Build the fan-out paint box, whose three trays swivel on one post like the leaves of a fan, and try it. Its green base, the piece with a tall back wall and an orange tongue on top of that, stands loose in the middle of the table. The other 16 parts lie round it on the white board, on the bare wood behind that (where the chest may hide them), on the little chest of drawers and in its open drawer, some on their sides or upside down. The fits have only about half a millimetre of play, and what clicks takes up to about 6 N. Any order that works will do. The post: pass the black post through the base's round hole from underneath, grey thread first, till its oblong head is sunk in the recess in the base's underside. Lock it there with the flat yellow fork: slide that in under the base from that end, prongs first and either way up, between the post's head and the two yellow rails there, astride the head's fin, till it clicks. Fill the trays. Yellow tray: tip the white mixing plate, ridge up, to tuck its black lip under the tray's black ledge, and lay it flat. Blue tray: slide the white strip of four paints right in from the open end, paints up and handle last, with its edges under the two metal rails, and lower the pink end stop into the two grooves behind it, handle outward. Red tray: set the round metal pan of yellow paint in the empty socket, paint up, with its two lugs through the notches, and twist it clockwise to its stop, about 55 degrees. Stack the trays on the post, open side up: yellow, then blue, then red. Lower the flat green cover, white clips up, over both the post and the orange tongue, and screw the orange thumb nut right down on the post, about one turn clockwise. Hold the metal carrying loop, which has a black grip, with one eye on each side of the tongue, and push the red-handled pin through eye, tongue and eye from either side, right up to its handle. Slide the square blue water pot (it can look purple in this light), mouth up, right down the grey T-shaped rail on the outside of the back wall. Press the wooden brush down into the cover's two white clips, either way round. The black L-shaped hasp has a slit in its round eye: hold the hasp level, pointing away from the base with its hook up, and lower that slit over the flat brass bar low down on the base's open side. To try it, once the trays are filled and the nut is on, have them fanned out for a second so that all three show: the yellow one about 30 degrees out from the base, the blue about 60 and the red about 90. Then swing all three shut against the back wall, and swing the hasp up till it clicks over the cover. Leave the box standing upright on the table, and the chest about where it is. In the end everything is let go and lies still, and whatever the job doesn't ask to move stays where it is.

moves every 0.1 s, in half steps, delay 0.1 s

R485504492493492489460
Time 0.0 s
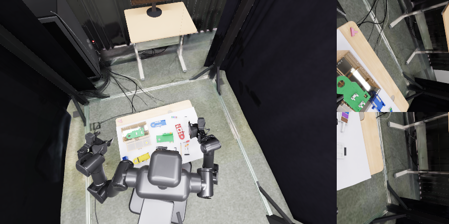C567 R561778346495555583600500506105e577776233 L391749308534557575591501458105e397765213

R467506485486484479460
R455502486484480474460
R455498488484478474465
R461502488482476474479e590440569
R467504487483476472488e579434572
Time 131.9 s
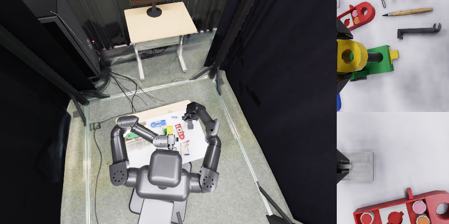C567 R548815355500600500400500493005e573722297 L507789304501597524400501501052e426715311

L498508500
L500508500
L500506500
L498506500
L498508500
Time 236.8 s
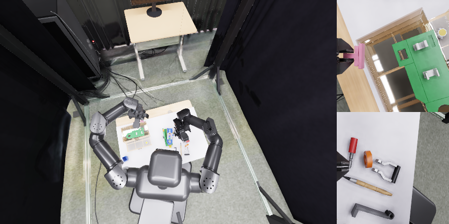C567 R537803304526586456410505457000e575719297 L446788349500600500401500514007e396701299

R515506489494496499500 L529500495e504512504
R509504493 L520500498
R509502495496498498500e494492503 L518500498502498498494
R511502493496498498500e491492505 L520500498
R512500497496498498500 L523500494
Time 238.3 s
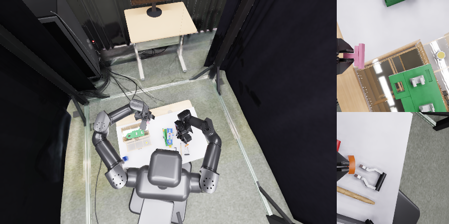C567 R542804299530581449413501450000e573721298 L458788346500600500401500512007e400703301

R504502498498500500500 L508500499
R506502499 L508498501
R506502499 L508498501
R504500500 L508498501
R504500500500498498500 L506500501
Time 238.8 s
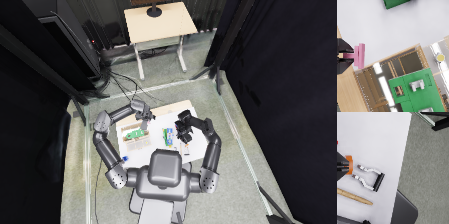C567 R543804298530580448413500450000e573721298 L459788346500600500401500512007e400703302

R504502500 L508500499
R504500498498500500500 L508500499
L508500501
R504502500 L506500501
R504502500 L506498501500498500494
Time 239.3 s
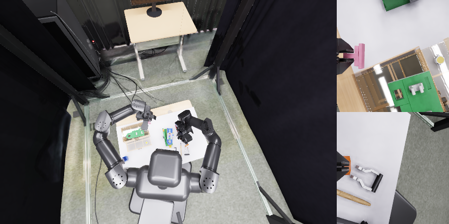C567 R543804298531579448414500450000e573721298 L461788346500600500401500512007e401703302

R504502498498498498500 L506498501
R504500500 L508500501
R502502500 L506500501
hold
hold
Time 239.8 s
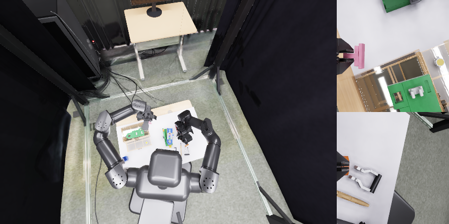C567 R544805297532579447414500449000e572721298 L462788346500600500401500511007e402703303

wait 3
L512502499
L524504496
L529504493500498500494
L527504493
L529506495
L529506495500498500494
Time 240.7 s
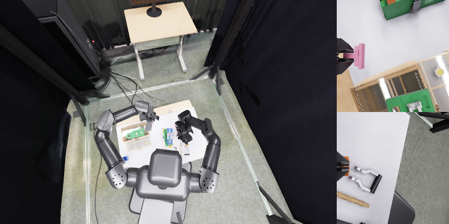C567 R544805297532579447414500449000e572721298 L469789344500600500401500510007e405703304

L527506495
L527506493
L529506493
L529506495500498500494e512516505
L529506495e512518505
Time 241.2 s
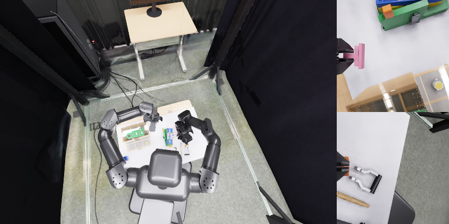C567 R544805297532579447414500449000e572721298 L475791343500600500400500508007e409705306

L531506493
L529506495
L527506495500498500494
L527506495
L529506495
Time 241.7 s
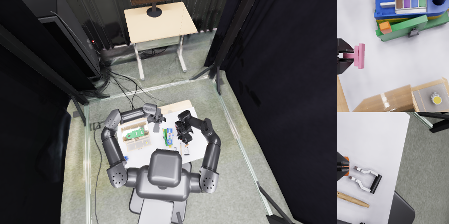C567 R544805297532579447414500449000e572721298 L483792342500600500400500507007e413707308

L529506495500498498494
L526506497
L527506495
L529506495500498500494
L528506497
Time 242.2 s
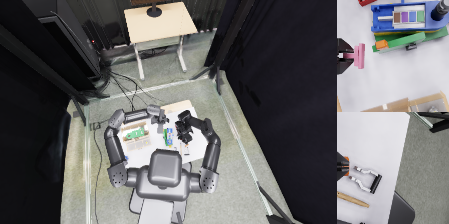C567 R544805297532579447414500449000e572721298 L490794340501600501400501506007e418709309

L529506495
L527508495e518518504
L524508496500498500494e516520504
L516504500
L514504499
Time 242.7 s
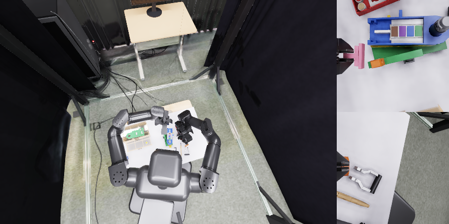C567 R544805297532579447414500449000e572721298 L497795339501600500400501505007e423712310

L516508500
L518510498500498500494
L516508500
L514506499
L512506499
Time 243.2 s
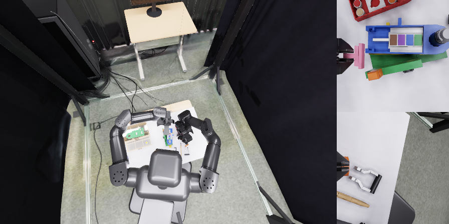C567 R544805297532579447414500449000e572721298 L501797338500600500400500504007e426713311

L512506499
L512506499
L510506499
L508504501502498500494
L508504501
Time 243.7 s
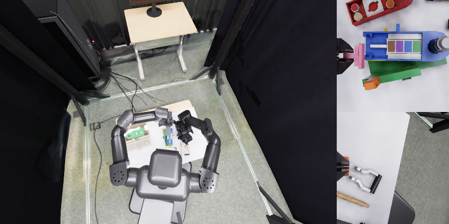C567 R544805297532579447414500449000e572721298 L503798338500600501400500503007e428714311

L506504499
L506504499e502514498
L504504500e502516498
L506504501
L504502502
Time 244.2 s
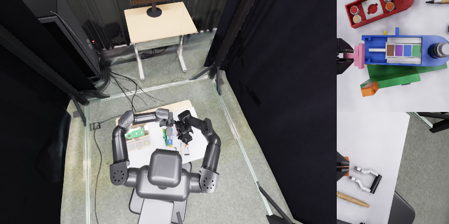C567 R544805297532579447414500449000e572721298 L505799337500600501400500503007e429716311

L504502500
L504502500
L504502500
L504502500
L504502500
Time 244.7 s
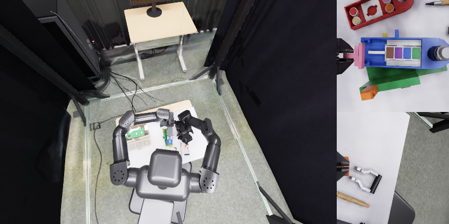C567 R544805297532579447414500449000e572721298 L506800337500600501400500503007e430717311

L504502502
L504502502
L504504500500498500494
L504504500e500514498
Le500512498
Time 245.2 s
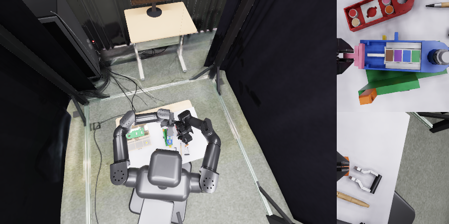C567 R544805297532579447414500449000e573721298 L507800337500600501400500502007e431717311

hold
hold
hold
R518496500500500500540
R532494499500500500540
R534492501500500500540
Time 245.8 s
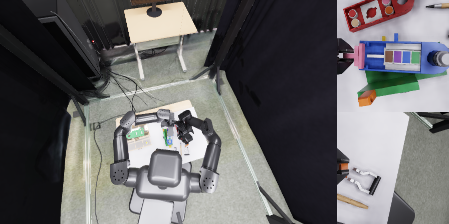C567 R547804297532579447414500449027e574721297 L507800337500600501400500502008e431719311

R518494500500500502522
R516496500500500502510
R516496500
R516496500
R514496499
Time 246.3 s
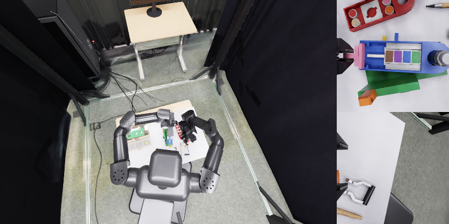C567 R552803297531579447414500449049e578720296 L507800337500600501400500502008e431719311

R512496501
R512496501
R512496501
R508498501
hold
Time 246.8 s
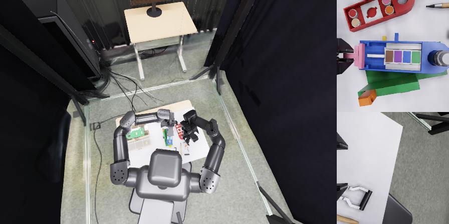C567 R555803297531579447414500449049e580719295 L507800337500600501400500502008e431719311

Re496492504
Re496492504
hold
hold
hold
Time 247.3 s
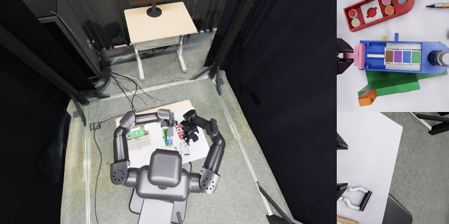C567 R555803297531579447414499449049e580719296 L507800337500600501400500502008e431719311

hold
L500502500
L502502500
L502504500
L502506500502502500494
L502508498
L502508496
L502506496
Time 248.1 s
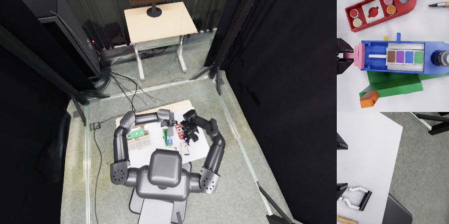C567 R555803297531579447414499449049e580719296 L507801337501600502400501503008e431719311

L500504498
L500504498
L500504496
L500502496
L500502496
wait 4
L500502498
L500504498
L500504498
L500506498
L500508498
L500510498
L498510498
L498508498
L498508498
L498508498
L498508498
L498508498
L498508498
L498508498
L498508498
L498508498
L498508498
L498508498
L498508498
L498508498
L498504496
L500502496
L500504496
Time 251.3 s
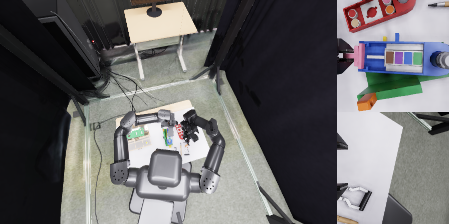C567 R555803297531579447414499449049e580719296 L508802337501600503400500503007e432719311

L500506496
L500508496
L498508496
L498508496
L498508496
L498508496
L498508496
L498508496
L498508496
L498508496
L498508496
L498508496
L498508496
L498506496
L498506496
L498504498
L500502498
L500498498
L500496500
L498496498
L498498498
hold
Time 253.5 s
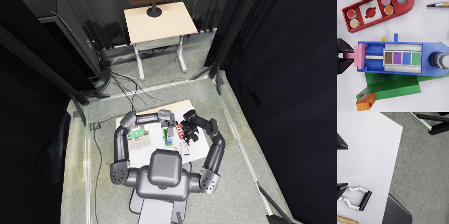C567 R555803297531579447414499449049e580719296 L508802336500600502400500503007e432719311

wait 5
L500498502
L500498504
hold
hold
hold
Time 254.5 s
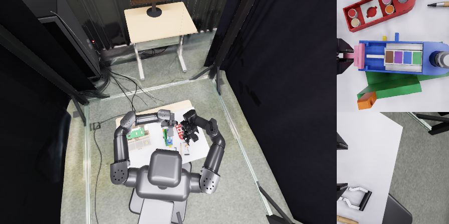C567 R555803297531579447414499449049e580719296 L508802337500600502400500503007e432719311

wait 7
L502500500
hold
hold
hold
hold
hold
L500502500
L500504500
L500506498
L500506498
L500506498
L498508500
L498510500
L498510500
L498510500
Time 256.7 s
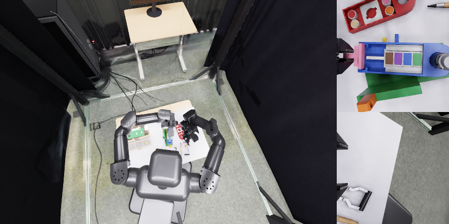C567 R555803297531579447414499449049e580719296 L508802337501600502400501503007e432720311

L496510498e494514497
L496508498e494514497
L496508498
L496508498
L496508498
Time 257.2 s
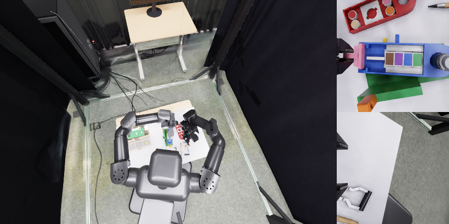C567 R555803297531579447414499449049e580719296 L508802337501600502400501503007e432721310

L496508498
L496508498
L496508498
L496508498
L496508498
L496508498
L496508498
L496506498
L498502498
L498500500
L500498500
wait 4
L498498500506500501494
L498496500512500501494
L496496498512502503494
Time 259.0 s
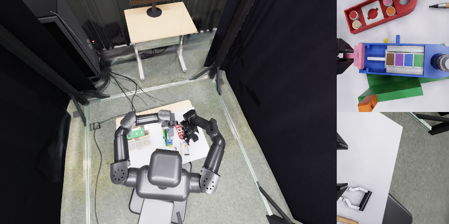C567 R555803297531579447414499449049e580719296 L509801338500600506400500503007e431720311

L494498497512502503494
L494498499512500503494
L494498497512500505494
L496500498510502503494
L498504498508502501494e494512497
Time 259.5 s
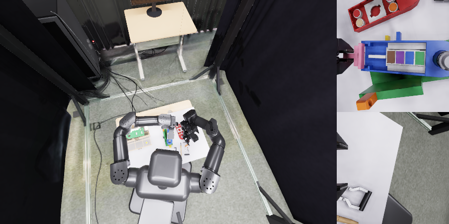C567 R555803297531579447414499449049e580719296 L508800337497599516400497504007e430720310

L498504500e496512498
L500504496
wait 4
L498502500
L496504498
L498504498
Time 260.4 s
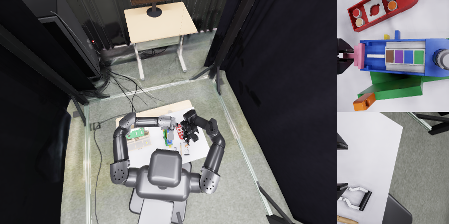C567 R555803297531579447414499449049e580719296 L508801337497598518400497504007e429721310

L498504498
L498504498
L498504496
L497504494
L499504494
L498504496
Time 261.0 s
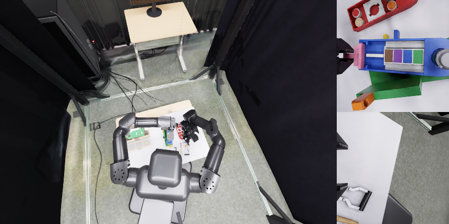C567 R555803297531579447414499449049e580719296 L508801337498598519400497504007e429721310

L498504498
L498504498
L498504498
L498504498
L498504498
L498504498
L498504498
L498504498
L498504498
L498504498
L498504498
L498504496
L498506496
L500508496
L501510494
L501510494
L501508494
L501508494
L501508494
L501508494
L501508494
L501506494
L501506494
L501508494
L501508494
L499506494
L499506494
L501506494
L501506494
L498504496
L500502496
L500500498
L500498500
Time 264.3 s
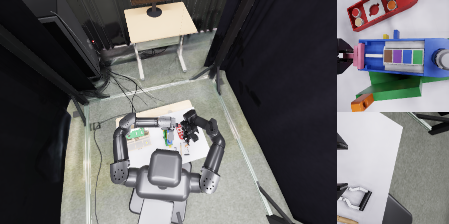C567 R555803297531579447414499449049e580719296 L508801337497598519400497504007e429721310

hold
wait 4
L504498500
L504498500
hold
hold
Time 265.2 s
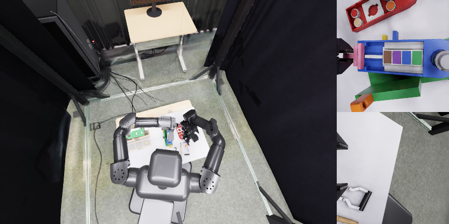C567 R555803297531579447414499449049e580719296 L508802337497598518400496504007e430721310

hold
L500500500
L500502500
hold
L500504500
L500506500
L500506500
L500504500
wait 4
L500502500496500500494
L500504500494500497494
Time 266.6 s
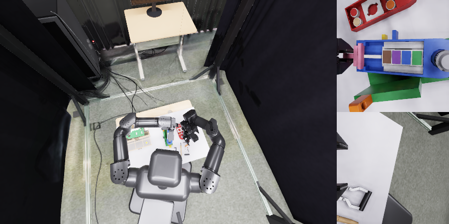C567 R555803297531579447414499449049e580719296 L508803337497598517400497504007e430722310

L500504500494500495494
L498504500494500495494
L498504500
L500504500
L500504500498500500494
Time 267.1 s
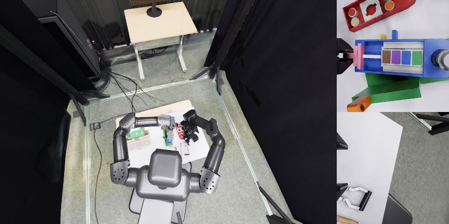C567 R555803297531579447414499449049e580719296 L508804337500599514400499504007e429722310

L500504500
L500504500498500500494
hold
L500504500
L500506500e496514496
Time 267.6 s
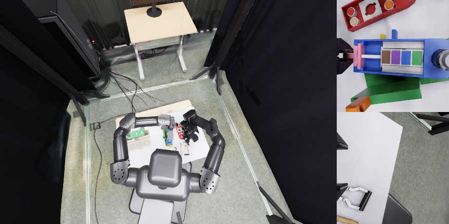C567 R555803297531579447414499449049e580719296 L508805337500599513400499504007e429723310

L500506500498500498494e496514496
L500506498
L498506500
L498508500
L498506498
